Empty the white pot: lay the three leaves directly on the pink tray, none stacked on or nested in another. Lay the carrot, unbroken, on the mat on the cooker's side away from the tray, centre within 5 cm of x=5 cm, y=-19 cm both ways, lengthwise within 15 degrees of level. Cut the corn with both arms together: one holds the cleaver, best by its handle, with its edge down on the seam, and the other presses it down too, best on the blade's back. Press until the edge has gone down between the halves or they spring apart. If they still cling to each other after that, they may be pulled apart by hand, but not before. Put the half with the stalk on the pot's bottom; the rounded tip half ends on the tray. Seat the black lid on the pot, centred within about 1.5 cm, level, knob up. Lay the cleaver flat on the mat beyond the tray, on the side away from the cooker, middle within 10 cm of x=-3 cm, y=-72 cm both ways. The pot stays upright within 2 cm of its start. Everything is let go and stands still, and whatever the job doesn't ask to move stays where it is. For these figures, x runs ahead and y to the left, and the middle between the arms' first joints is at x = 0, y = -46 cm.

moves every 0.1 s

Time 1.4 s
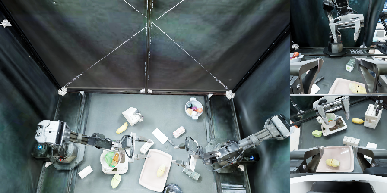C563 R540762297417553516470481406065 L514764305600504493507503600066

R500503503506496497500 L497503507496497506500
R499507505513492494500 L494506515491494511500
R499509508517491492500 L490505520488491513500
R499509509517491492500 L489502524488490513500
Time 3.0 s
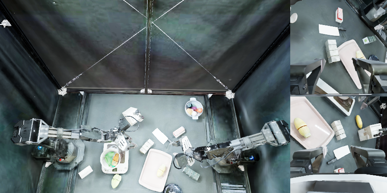C563 R541776308433571522534556424052 L490780317573568505449549571055

R497505508512487492500 L477500501488492511500
R497505509512487492500 L477500499486491511500
R496504508511487493500 L477500497486491511500
R496504508511487493500 L476500495485491511500
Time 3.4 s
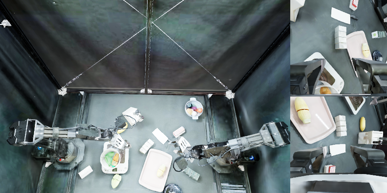C563 R541780311438575523554562444052 L480783315560580499435551556054

R496505508511487492494 L476500492485491511495
R496506509511487492494 L475500491485492511495
R497506508511486492494 L473501488485492511495
R497506509510486493500 L472501487485492512500
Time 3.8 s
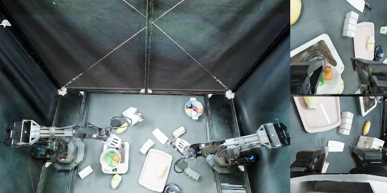C563 R542784314443578524571562466045 L470784310549587488422549540049

R497507509510486493500 L470502486485492513500
R497508509510485492500 L469502484484493513500
R498509508509485492500 L469501482484493513500
R498509509509485492500 L469499481484493513500
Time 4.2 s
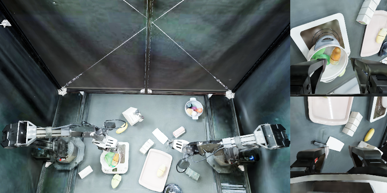C563 R542788317447581524582556491044 L459785304535590475412541524048

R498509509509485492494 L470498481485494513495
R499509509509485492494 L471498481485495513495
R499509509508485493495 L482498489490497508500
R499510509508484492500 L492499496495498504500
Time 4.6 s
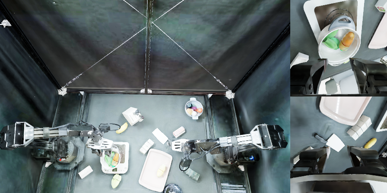C563 R542792320451584523587546517037 L451784298525589463406532514044

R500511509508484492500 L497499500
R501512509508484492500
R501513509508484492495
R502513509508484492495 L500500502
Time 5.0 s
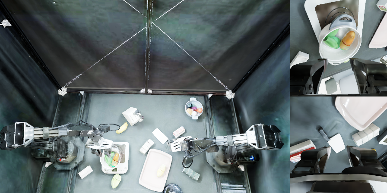C563 R542797323455586523585533541034 L451784298525589462406532514044

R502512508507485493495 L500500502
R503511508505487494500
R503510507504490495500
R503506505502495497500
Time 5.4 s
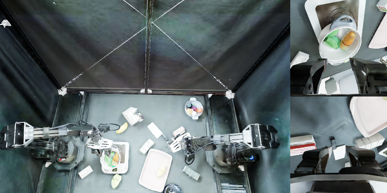C563 R542800325458588522579523557030 L451784298525589462406532513044

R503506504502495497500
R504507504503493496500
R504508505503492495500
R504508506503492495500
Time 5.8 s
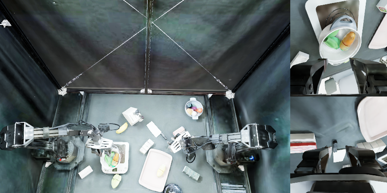C563 R543803326460589522573517566030 L451784298525589462406532513044

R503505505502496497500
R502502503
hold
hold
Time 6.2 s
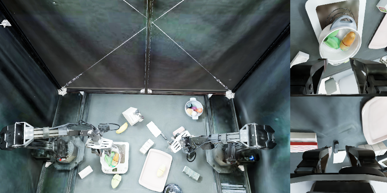C563 R544804327461589522572515568030 L451784298525589462406532513044

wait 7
L505505501508500498500
L510510501516499496500
L513513498520502494500
L514513498521503493500
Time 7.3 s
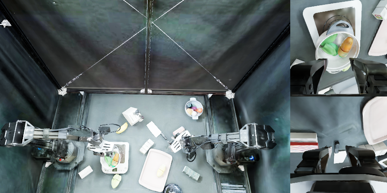C563 R544804327461589522572515568030 L454788299529593479407533516044

L514514500522502494500
L515514501523503494500
L513517500520504495500
L512519499517504496500
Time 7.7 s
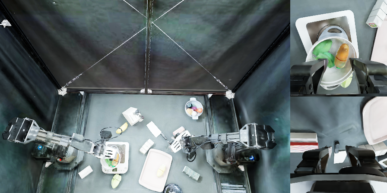C563 R544804327461589522572515568030 L459793299534594502408533523044

L509518500511503498500
L505519499506504501500
L502516500503502502500
L500515500502501503500
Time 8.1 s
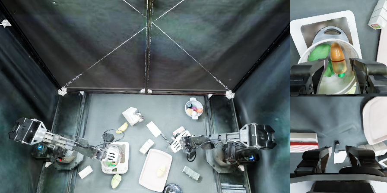C563 R544804327461589522572515568030 L461799299534594508408531526044

L499510500502501502500
L499508499502501503500
L499507499502501504500
L500506499502501504500
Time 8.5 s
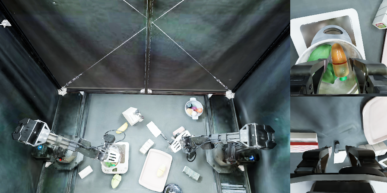C563 R544804327461589522572515568030 L461802299530595509407527526043

L499508500502500505495
L499509501502500506495
L500509501502500506500
L499505500501500504492
